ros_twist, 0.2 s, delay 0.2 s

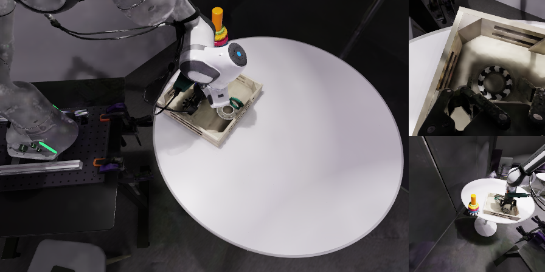R 459 118 15, -41 19 -89, 43 90 0, 82. Camera 469 -437 826, 4 45 -89, 100 -8 0

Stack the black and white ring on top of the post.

twist: {linear: {x: 0.000, y: 0.000, z: 0.000}, angular: {x: 0.00, y: 0.00, z: 0.00}}
gripper: {position: 0.042}
